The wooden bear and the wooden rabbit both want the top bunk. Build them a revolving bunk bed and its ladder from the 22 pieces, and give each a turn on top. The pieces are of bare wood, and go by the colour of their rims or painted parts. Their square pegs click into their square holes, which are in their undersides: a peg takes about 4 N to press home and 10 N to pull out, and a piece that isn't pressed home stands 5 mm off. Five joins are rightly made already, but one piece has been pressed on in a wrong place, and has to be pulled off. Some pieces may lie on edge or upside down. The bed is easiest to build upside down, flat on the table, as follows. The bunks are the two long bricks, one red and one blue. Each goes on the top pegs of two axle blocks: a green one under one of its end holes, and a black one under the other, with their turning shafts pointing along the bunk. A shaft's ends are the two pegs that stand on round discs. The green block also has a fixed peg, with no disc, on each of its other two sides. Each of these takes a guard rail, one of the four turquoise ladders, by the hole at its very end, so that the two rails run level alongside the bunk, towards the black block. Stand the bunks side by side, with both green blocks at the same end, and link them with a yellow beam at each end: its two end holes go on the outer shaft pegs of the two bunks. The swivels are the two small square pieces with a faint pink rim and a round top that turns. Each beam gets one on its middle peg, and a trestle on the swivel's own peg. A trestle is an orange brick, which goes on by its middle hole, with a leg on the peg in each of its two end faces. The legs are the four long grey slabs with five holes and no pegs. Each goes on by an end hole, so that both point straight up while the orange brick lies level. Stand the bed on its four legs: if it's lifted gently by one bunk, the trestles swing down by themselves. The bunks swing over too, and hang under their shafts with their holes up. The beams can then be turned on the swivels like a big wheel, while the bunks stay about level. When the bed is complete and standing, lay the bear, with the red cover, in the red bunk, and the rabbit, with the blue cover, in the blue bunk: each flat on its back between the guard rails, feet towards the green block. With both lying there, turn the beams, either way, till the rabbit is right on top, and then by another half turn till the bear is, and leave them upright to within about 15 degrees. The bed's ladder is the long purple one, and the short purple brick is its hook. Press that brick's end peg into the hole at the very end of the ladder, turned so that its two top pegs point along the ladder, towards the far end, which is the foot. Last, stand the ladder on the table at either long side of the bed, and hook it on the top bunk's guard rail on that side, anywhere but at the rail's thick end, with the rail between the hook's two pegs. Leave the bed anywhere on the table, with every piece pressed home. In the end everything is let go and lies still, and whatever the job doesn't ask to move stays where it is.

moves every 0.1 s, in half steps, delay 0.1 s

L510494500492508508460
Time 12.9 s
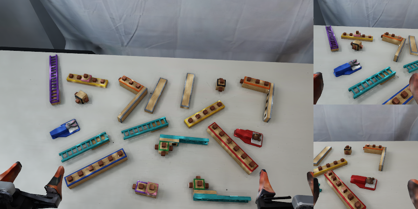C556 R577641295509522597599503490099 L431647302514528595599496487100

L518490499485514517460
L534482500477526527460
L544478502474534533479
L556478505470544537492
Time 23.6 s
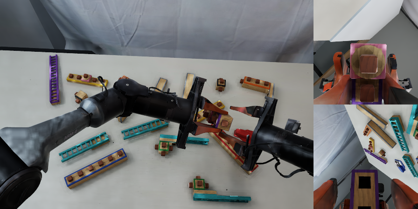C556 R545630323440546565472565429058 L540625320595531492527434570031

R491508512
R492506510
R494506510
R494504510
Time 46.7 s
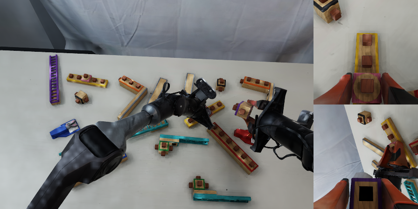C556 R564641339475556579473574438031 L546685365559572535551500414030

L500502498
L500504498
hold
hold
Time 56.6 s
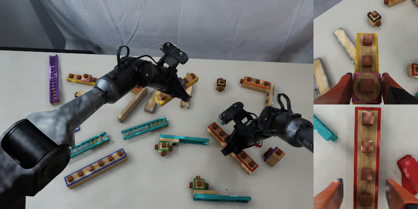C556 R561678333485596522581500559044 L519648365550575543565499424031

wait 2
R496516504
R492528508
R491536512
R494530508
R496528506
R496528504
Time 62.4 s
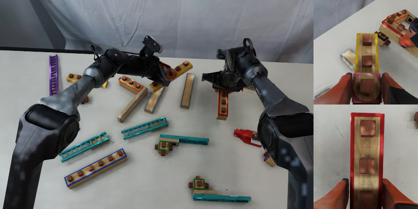C556 R560673382505596527598500481031 L515658387577555533549483414031

hold
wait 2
R500504502
R502508502
R502512502
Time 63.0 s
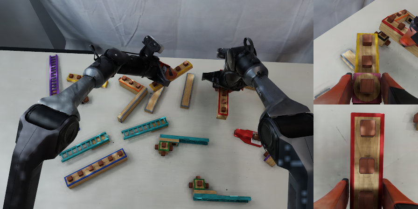C556 R560673382505596528598501481031 L515658387577555533549483414031

R502514500
R502516498
R502518496
R504518494
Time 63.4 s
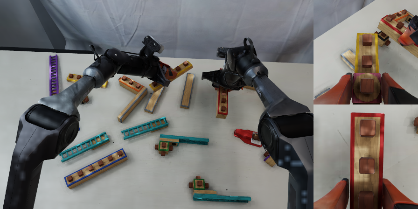C556 R560672383505595530598501481031 L515658387577555533549483414031

R504518494
R504520494
R504520494
R504522494
R504524494
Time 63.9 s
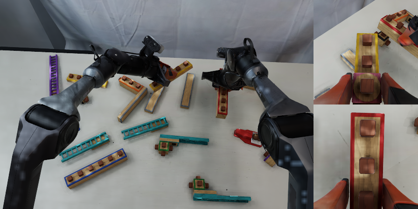C556 R560673383505595530598501481031 L515658387577555533549483414031

R504522494
R504522492494502498490
R504522492494502498490
R504522492494500498490
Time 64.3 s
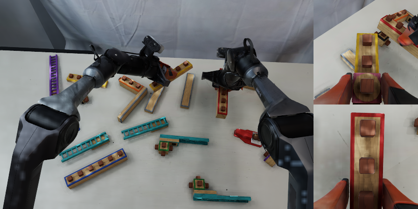C556 R560673383505595531598501481031 L515658387577555533549483414031

R502522492494500500490
R502518492
R500512494
R500506496
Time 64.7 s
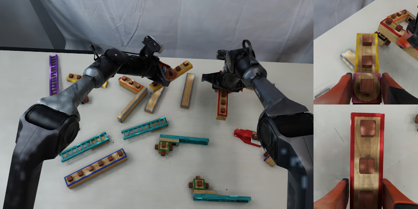C556 R561675382505596529598500480031 L515658387577555533549483414031

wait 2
R500496500
R498490500
R500490500
R500492498
R500492500
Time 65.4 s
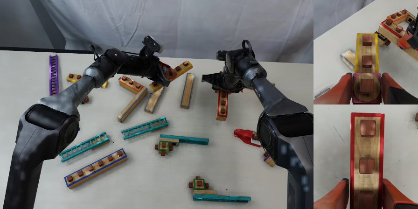C556 R561675382506596528598500480031 L515658387577555533549483414031

R500494500
R500496500
hold
R500496500
R500496502
R500498502
R500500502
hold
R500502502
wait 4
R500508500
R500514500498500500490
R502522494496500500490
R501530488492500500490
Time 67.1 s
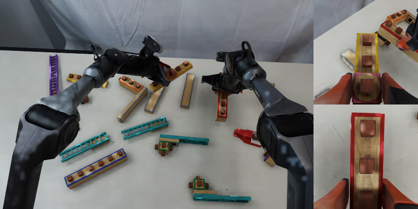C556 R561677382505596528598500480031 L515658387577555533549483414031

R503544478486500499490
R505560468478500497490
R506568462478500497490
R506574456478500497490
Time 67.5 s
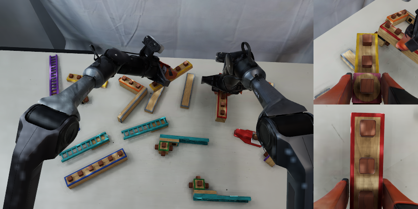C556 R561678382505596527598500480031 L515658387577555533549483414031

R506568460480500497490
R506566458476502497490
R506570458474502497490
R506572456474502497490
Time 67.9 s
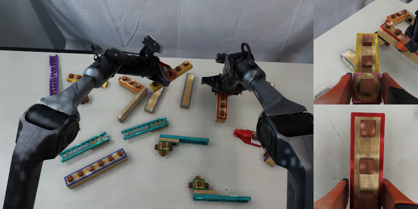C556 R561678382505596528598500480031 L515658387577555533549483414031

R503532482488500499490
R498490508502500500490
R498488508504500500490
R498486508
R498488506
R498488506
R500490502
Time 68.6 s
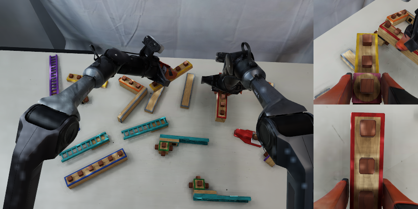C556 R561678382505596528598501480031 L515658387577555533549483414031

R500492500
R500494500
R500494500
R500494500
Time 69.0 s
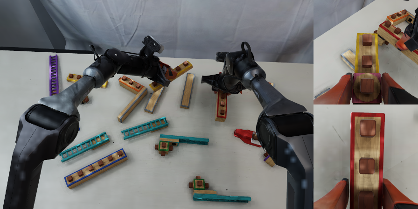C556 R561677382505596528598501480031 L515658387577555533549483414031

R500496500
R500496502
R498498502
R500498500
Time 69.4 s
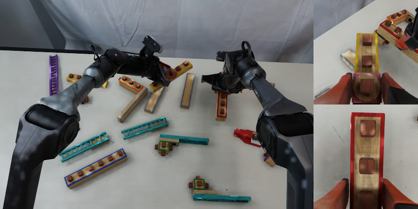C556 R560676382505596528598501480031 L515658387577555533549483414031

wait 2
R500502500
R498500500
R500482500 L531504477502512508490
R500464502 L560510455507526514490
R502432492504498502490 L591534426509542522490
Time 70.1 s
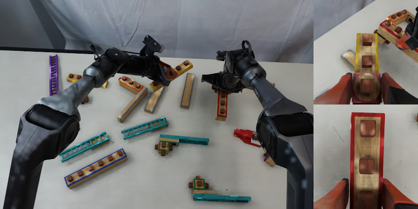C556 R561675382505596528598500480031 L516658387576556533548485413031

R503408482506496502490 L612562401507552530490
R508386464510494500490 L601588395507550530490
R514380449510492500490 L584602404507546528490
R513398443508492500490 L557594427507534522490
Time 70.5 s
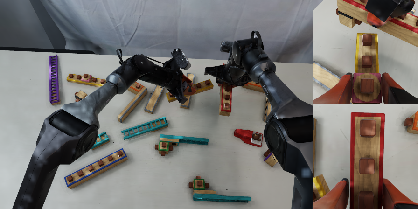C556 R561661379504595531598502482031 L533666373575564516525495403031

R513418445508494500490 L539582444507528516490
R510440451506494500490 L520564465505518512490
R508454460506494500490 L513550477504512508490
R505470476 L505540488502508506490
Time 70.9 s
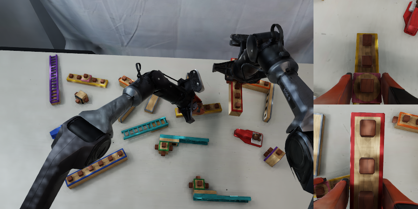C556 R563648371503594535599502485031 L539679364572569507511498401031

R504484490 L502534496504504504490
R502492500 L502524498
R502494502 L502514498
R502494502 L502510494
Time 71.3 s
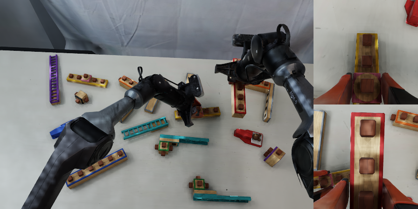C556 R563646368503594535599502486031 L539683364571570507509501400031

R502494502 L504510494
R500494504 L504508494
R500494504 L504508494
R500496502 L502506494
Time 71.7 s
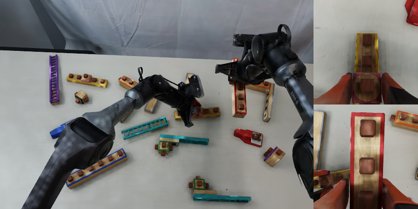C556 R563646369503593536599502487031 L539684363571571507508501400031

L500504496
L500504498
hold
hold
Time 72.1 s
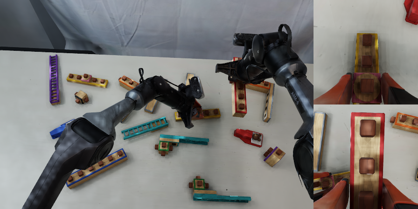C556 R563645369503593537599502487031 L540685363570571506508501400031

hold
L500498500500500500515
L500498500500500500515
L500500500500500500513
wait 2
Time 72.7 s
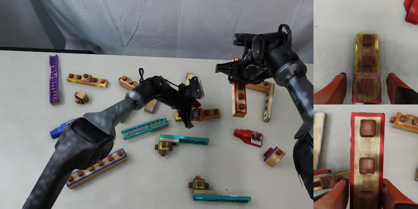C556 R563645369503593537599502487031 L540685363570571506508501400045

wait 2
L486484501
L472468499
L444440499
L420414502
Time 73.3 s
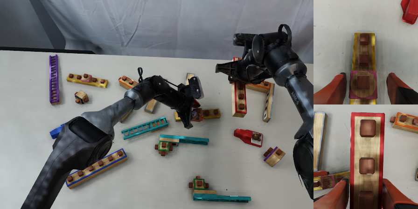C556 R563645369503593537599502487031 L538682362570571506508500400045

R477502517504502502490 L400392499496488504500
R456504534508504506490 L391380491492480508500
R421508556514506509490 L401390483490472510500
R395514571519506513490 L413408480489468513500
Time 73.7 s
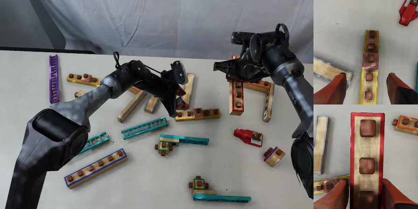C556 R559645372501592540599506485031 L521661362568572513519500402045

R387516569519506515490 L431434481491470512500
R391516563519504515490 L443454485491472512500
R406514550515504513490 L461478490492482508500
R420510540513504511490 L476494495494492506500
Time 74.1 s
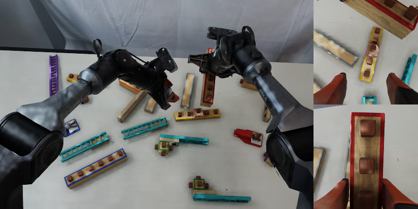C556 R542648381494588548598515485031 L514651360563575519532497405045

R437508531510504510490 L486504497496498504500
R447506526510502508490 L488508497
R467504518508502504490 L490506496
R483500513 L490506496
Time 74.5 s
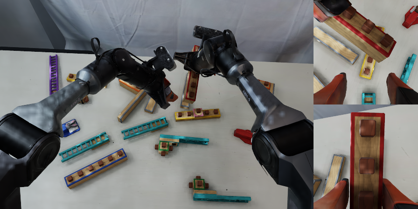C556 R531650385490585552596522484031 L513650359562576520534497406045

R492500508 L490504498
R496500508 L492502498
R496500506 L496500500
R496500506
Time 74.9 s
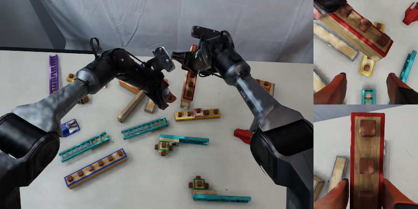C556 R531649386490584553596522483031 L511651359561577519534496406045

R494500504
R496500504
hold
hold
